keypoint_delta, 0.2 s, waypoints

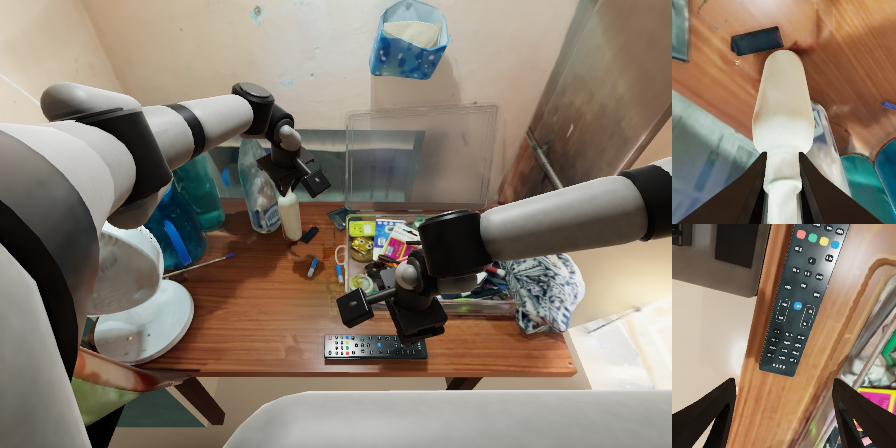R 111 506 264, 0 100 0, -26 0 97, 62. L -108 470 564, -12 99 12, -70 0 -72, 19. Base. Camera 619, 0 72 70, 100 0 0

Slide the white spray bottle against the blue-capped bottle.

R500500500500500500500500500 L505490491515500513490500485 B500500500
